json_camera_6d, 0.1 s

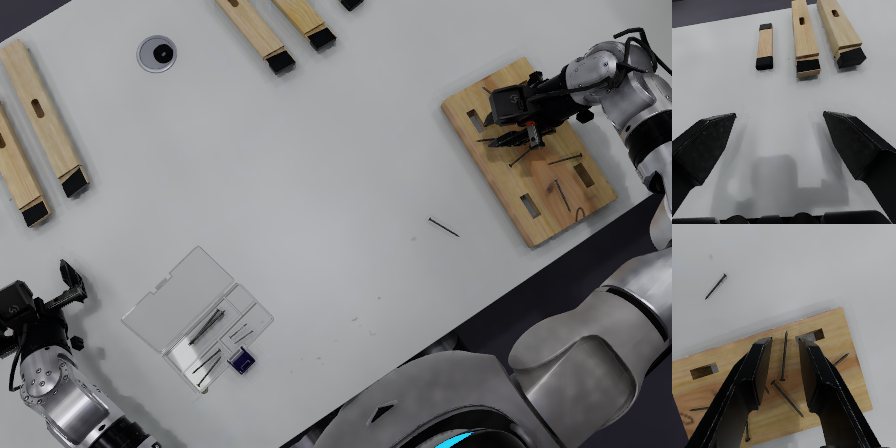R 205 -119 747, -49 24 84, -17 -97 18, 25. L -393 76 739, -48 -59 65, 85 -48 19, 85. Camera 773, 0 -18 -98
{"right": {"position": [0.205, -0.119, 0.747], "rotation": [-0.858, 0.052, -0.511, -0.166, -0.970, 0.180], "gripper": 0.025}, "left": {"position": [-0.393, 0.076, 0.739], "rotation": [-0.201, -0.646, -0.737, 0.854, -0.484, 0.192], "gripper": 0.085}}

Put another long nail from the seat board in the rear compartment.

{"right": {"position": [0.220, -0.122, 0.746], "rotation": [-0.863, 0.024, -0.505, -0.132, -0.975, 0.181], "gripper": 0.026}, "left": {"position": [-0.393, 0.076, 0.738], "rotation": [-0.201, -0.645, -0.737, 0.853, -0.485, 0.192], "gripper": 0.085}}
